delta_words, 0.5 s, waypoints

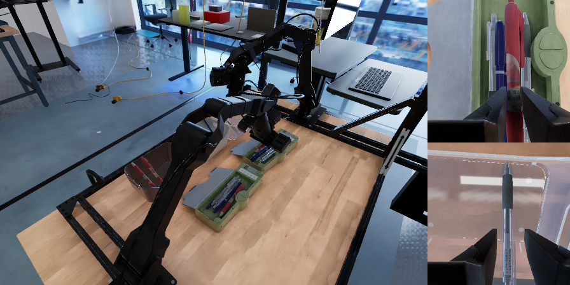R 78 534 832, -6 100 5, -60 1 -80, 21. L 191 542 651, 34 88 33, 69 0 -72, 10. Camera 629, 0 64 77, 100 0 0

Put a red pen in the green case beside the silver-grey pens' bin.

R left 10 down 20 away 6 tipaway 0 open 1 L right 2 down 17 away 1 tipaway 0 close 10
